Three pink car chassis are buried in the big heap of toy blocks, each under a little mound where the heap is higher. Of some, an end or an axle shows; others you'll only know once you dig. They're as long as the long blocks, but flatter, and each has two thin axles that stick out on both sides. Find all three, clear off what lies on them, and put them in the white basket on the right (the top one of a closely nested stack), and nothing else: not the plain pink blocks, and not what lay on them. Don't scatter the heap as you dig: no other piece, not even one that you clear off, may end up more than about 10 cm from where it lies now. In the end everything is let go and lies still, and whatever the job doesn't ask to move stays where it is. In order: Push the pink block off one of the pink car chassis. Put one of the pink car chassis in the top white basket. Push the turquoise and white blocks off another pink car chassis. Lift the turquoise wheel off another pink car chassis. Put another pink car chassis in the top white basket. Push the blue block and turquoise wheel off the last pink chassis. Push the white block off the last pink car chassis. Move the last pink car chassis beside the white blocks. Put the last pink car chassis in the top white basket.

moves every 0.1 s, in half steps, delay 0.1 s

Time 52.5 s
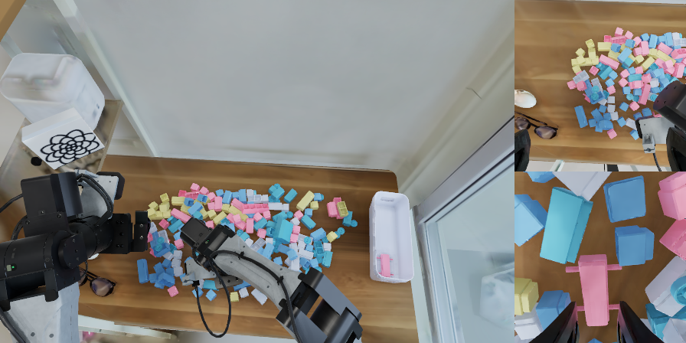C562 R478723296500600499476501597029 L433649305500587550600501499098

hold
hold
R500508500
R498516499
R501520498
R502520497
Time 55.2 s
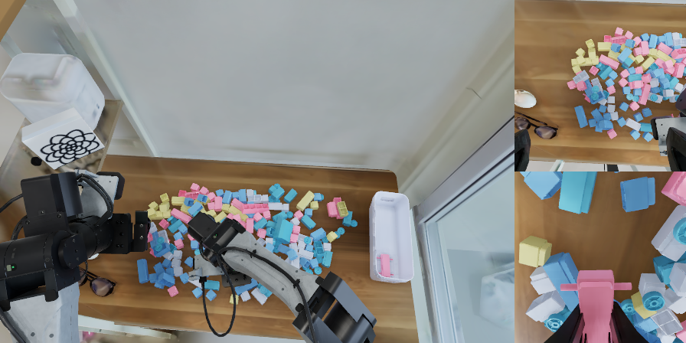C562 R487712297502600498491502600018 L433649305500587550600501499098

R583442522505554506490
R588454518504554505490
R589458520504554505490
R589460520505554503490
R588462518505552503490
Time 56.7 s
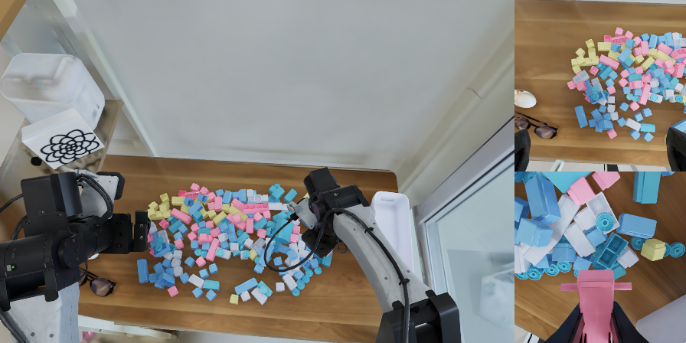C562 R539703310500600498578501562018 L433649305500587550600501499098

R588464514506550502490
R587462516509550501490
R585458522509550501490
R585456526512550501490
R585460529512552501490
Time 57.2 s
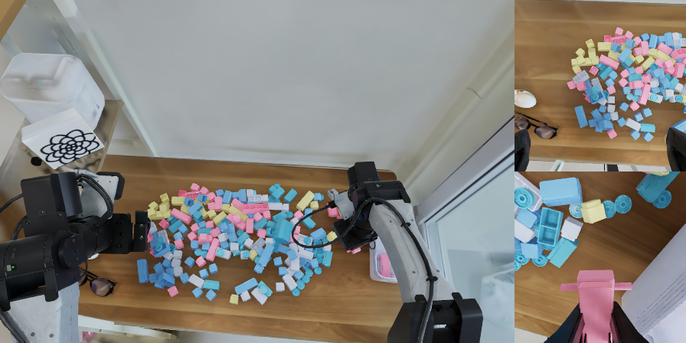C562 R557701312500600498594501534018 L433649305500587550600501499098

R586470525507552500490
R587478523504552501490
R587484523504550501490
R584492523504548501490
R581500524504546501490
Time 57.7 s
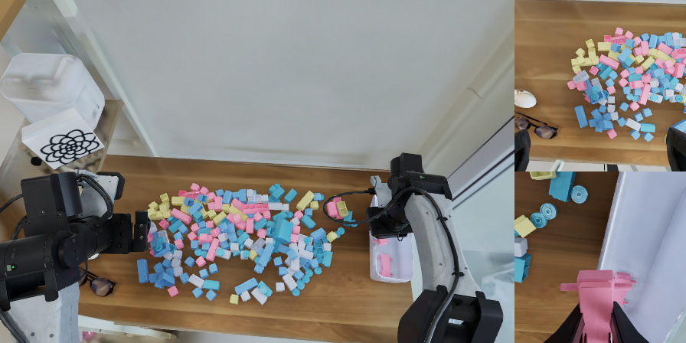C562 R575699316500600499600500502018 L433649305500587550600501499098

R558526519503532500490
R535548513503520500490
R516560509503510500490
R509566494499506502490
R507552493499506502490
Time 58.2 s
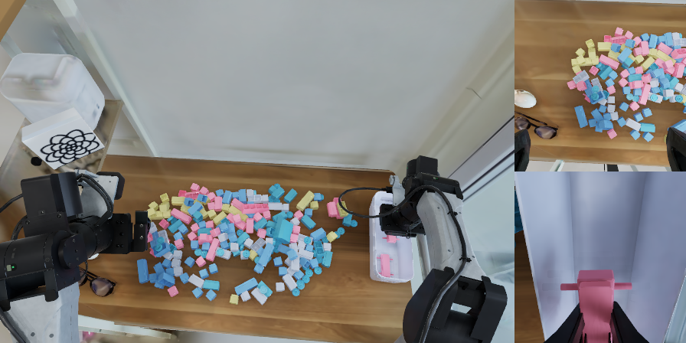C562 R581710319500600501600500491018 L433649305500587550600501499098

R507540493
R508532496
R507528497
R508520496
R507516497
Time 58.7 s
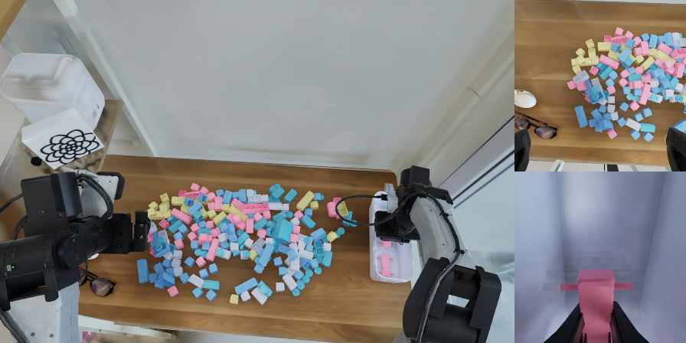C562 R581718319500600500600500491018 L433649305500587550600501499098

R508514499
R508514499
R508516499
R508516499
R507514497
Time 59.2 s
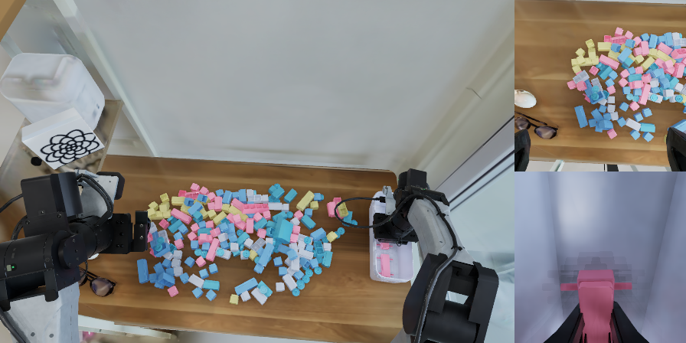C562 R581722319500600500600500491018 L433649305500587550600501499098

R508508496
R508502499
R508498499
R507498500
R507498500
R507498500
R507498500
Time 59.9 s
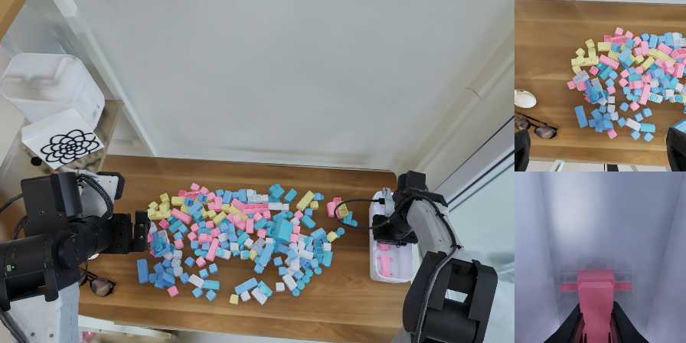C562 R582723318500600500599500490018 L433649305500587550600501499098

R504498501
hold
hold
hold
R499498502500500500514 L497524505497508500460
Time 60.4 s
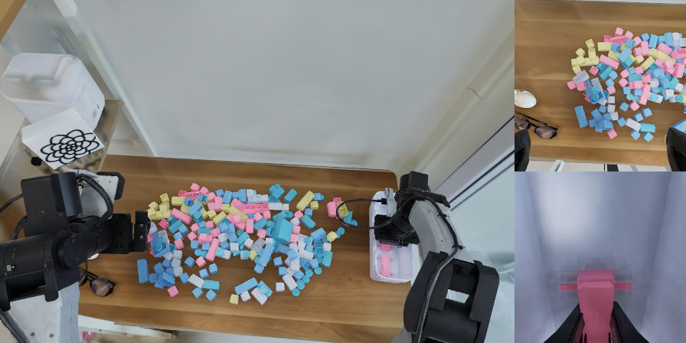C562 R582723318500600500599500488018 L433649305500587550600501499098

R499498502500500500512 L496550509493516503460
R501472506500500500508 L495574511490524503472
R503444510 L495580511488530503491
R504418515 L496578509490532503500
R505404521507500497500 L496580512490534503500
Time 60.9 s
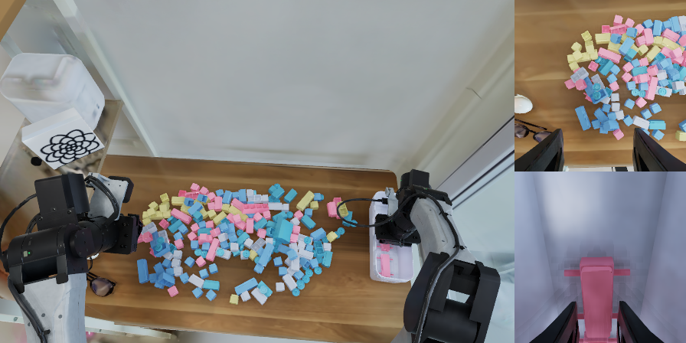C562 R582718318499600497599501488029 L431661307503589545599502488050

R504398515510500497500 L496584512488534503500
R502390514512500497500 L496586512486536502500
R492392501513498495500 L495588514486536502500
R480396493515498496500 L496588512487536501500
R461422472515494496500 L495588511489534502500
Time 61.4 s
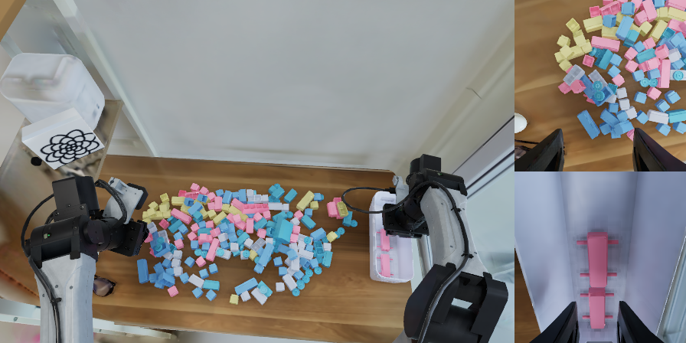C562 R582703317499600496599501487029 L430678311509593536595503469050

R448444463515492496500 L496586509489534502500
R432464447511488498500 L496588509487534501500
R432480444510488500500 L496588509487534501500
R454486465508492499500 L498562503491526499500
R459486468508494499500 L499554502493522500500
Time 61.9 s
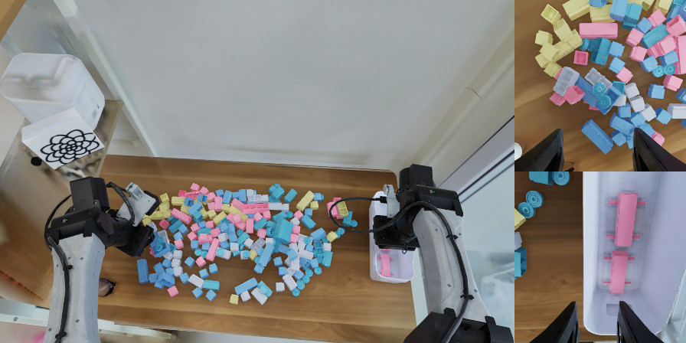C562 R571698307500600501600500493029 L428694313513595527588501452050

R461488469508494499500 L499546504496520499500
R457488464507492500500 L498552503491520499500
R469484475510494500500 L501544498492516497500
R474486481508496499500 L500528497497510498500
R476488483507496500500 L501516496498506496500
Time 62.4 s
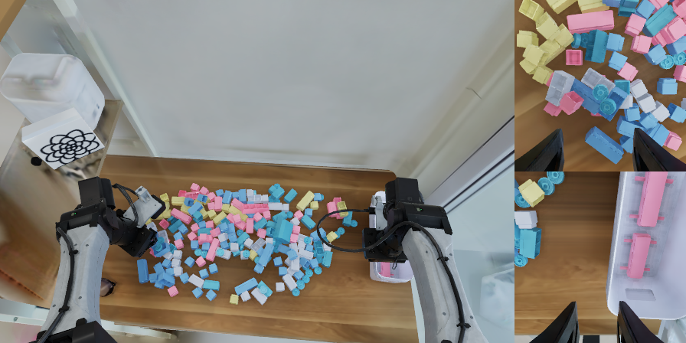C562 R566697302500600504600500496029 L428700314515596523582501443050

R476490483507496500500 L501512496
R477490484507496500500 L502510497
R479488485506496499500 L502510497
R480488486506496499500 L502510497
R480490486506496499500 L502510497
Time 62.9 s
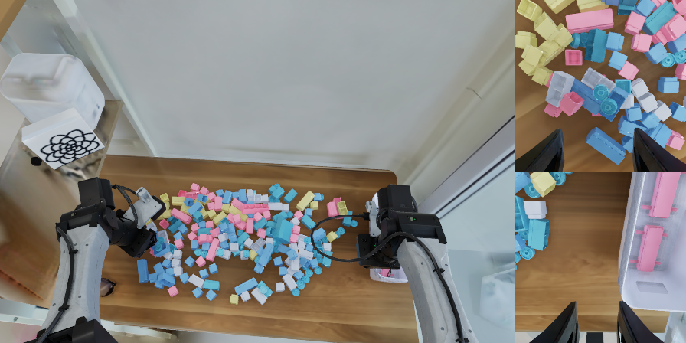C562 R562697299500600505600500498029 L427701314515596523582501443050

R482490484506496499500 L502506497
R485490490504496501500 L502504497
R492490494504498501500
R493490495
R493490495
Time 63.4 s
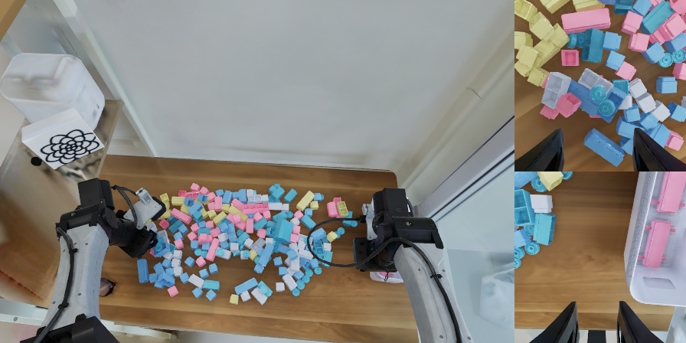C562 R561697298500600505600500499029 L428701314517596522581499442050

R495490497
R493490495
R495492497
R495496497
hold
hold
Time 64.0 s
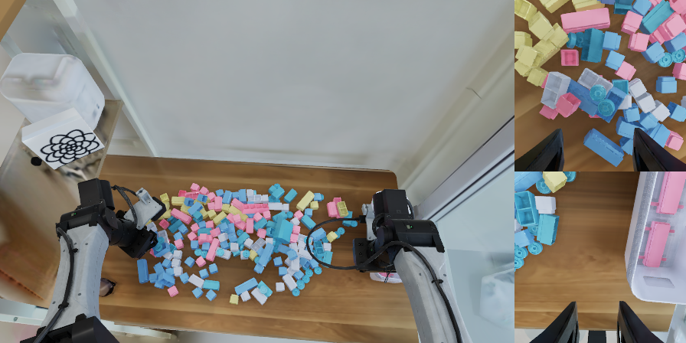C562 R560696297500600507600500500029 L428701314517596522581499442050

hold
hold
L496506495496484502461
L493514493492470501461
L488516489488456503482
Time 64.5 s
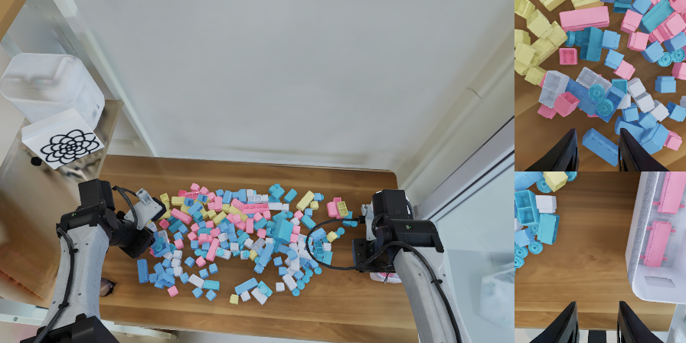C562 R560696297500600507600500500029 L428703313517596521584497446012

L484516491487448505500
L484518488487444505500
L483522486484442506500
L483522486484442506500
L483522486484442506500
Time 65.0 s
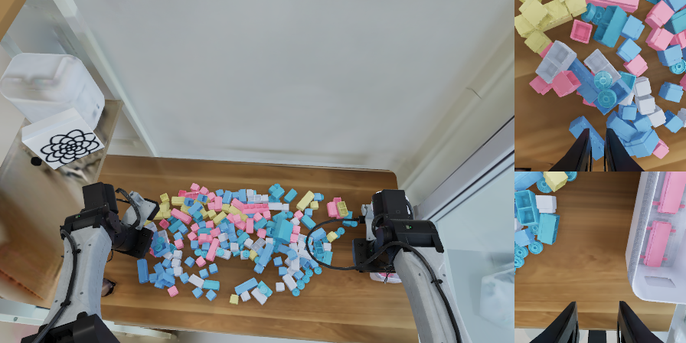C562 R560696297500600507600500500029 L425705311509598517597495475012

L483526483482442504500
L482524484482442504500
L482520484484442506500
L483520483483440507500
L483520483483440507500
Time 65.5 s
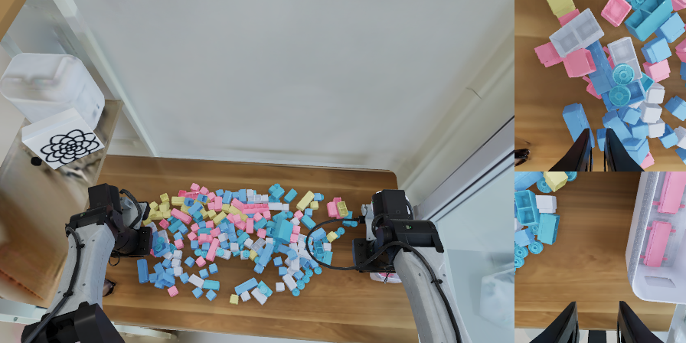C562 R560696297500600507600500500029 L423710309505599509599494509012

L482522484483440507500
L482528487487454508500
L481532489490466507500
L484538491493480507500
L484542501497486508500
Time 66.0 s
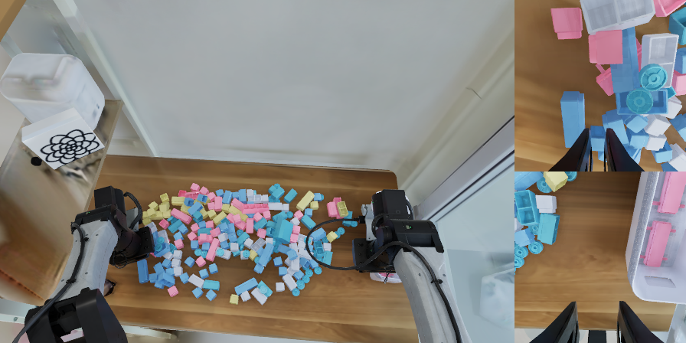C562 R560696297500600507600500500029 L422716306504600501594496534012

L488544503498492506500
L488544503498494506500
L498528506498496506500
L508510506498496506500
L516498512500496507500
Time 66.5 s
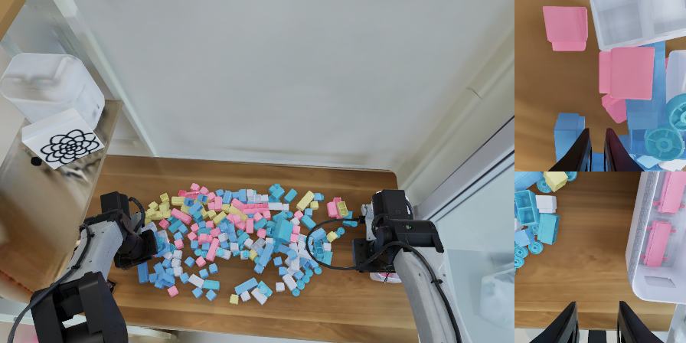C562 R560696297500600507600500500029 L422724306504600500593496537012

L521494515501498508500
L524494517501498506500
L522492518501498506500
L513492517503498507500
L513490519503498507500
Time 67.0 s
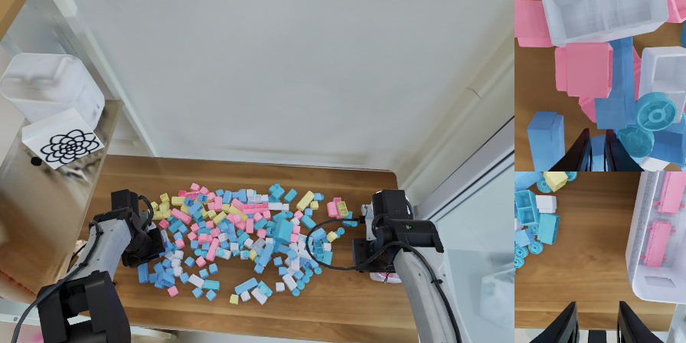C562 R560696297500600507600500500029 L427724307504600499593497537012

L513490519503498507500
L514488522503500507500
L513488524503500507500
L510486527504498508500
L512484528505498506500
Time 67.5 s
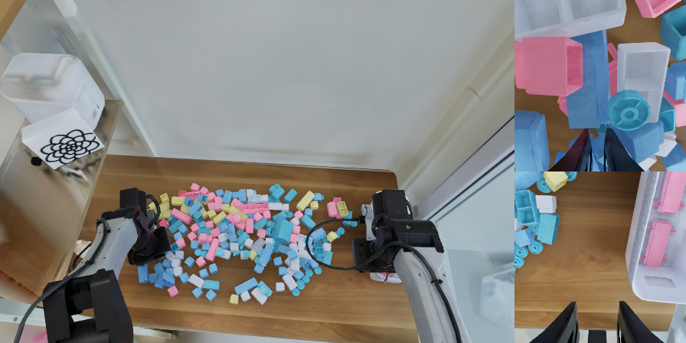C562 R560696297500600507600500500029 L430724308504600499593497537012

L507484527505498506500
L503484524504498508500
L499486522504500508500
L498486520505500506500
L495486521505500506500
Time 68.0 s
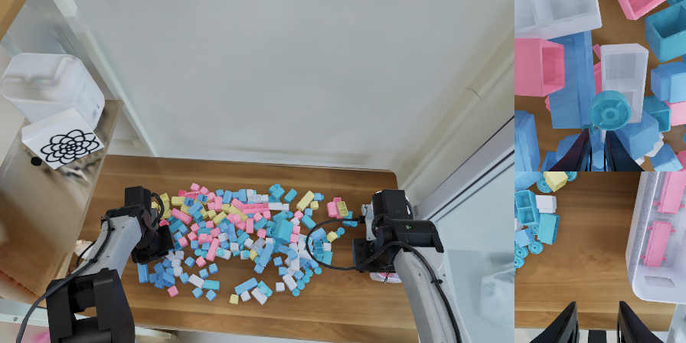C562 R560696297500600507600500500029 L431724309504600499593497537012

L495486521505500506500
L497488518503500507500
L499494509
L498498503
hold
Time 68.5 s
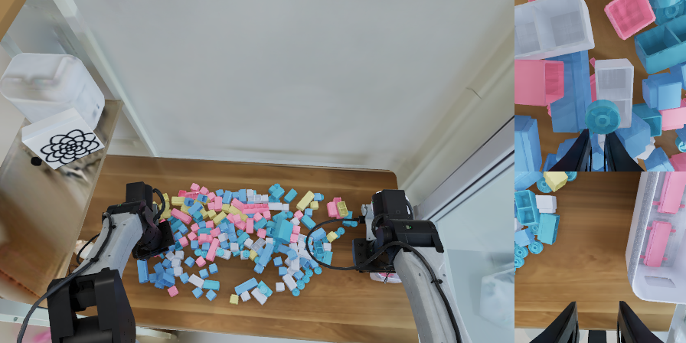C562 R560696297500600507600500500029 L431722312501600501593499537012

hold
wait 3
L498506499
L495514497
L492512504
L489508512
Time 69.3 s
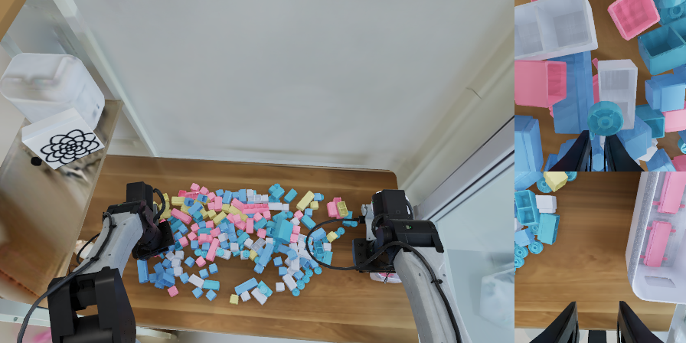C562 R560696297500600507600500500029 L431723311500600500593500538012

L488504523
L486498530
L485496528
L481496526
L480498525
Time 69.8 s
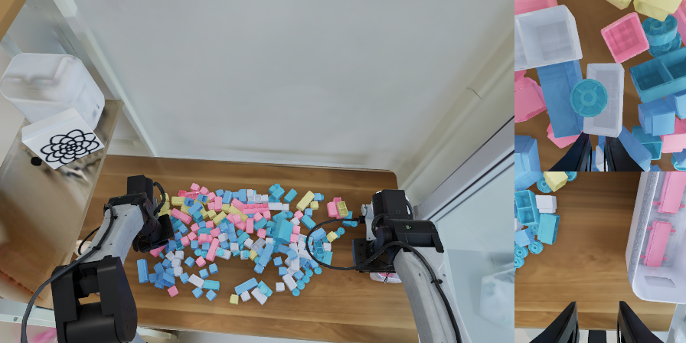C562 R560696297500600507600500500029 L430723317500600500593500538012

L480498525
L480498525
L481498526
L487498505503506500500
L492500484500510500500
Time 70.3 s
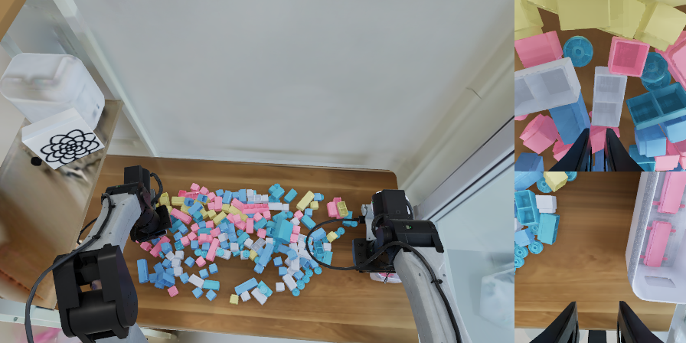C562 R560696297500600507600500500029 L427723323500600501593500537012

L495500472500510500500
L495500469500524500500
L494496474502538501500
L492490484504548501500
L494490484504554501500
